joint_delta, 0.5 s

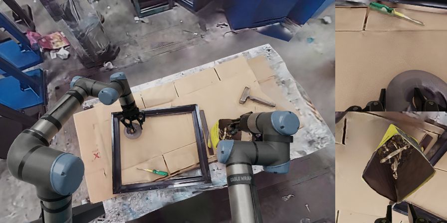R joints -81 -104 -92 -59 103 139, 646 -352 241, 20 26 -95, -78 62 1, 26. L joints -94 -136 -70 -102 65 151, 569 104 36, -59 -38 -71, -55 84 1, 42. Camera 352 -117 1098, 32 7 -95, 22 -98 0

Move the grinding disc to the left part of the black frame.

R500500500500500500499 L501492493513501501460
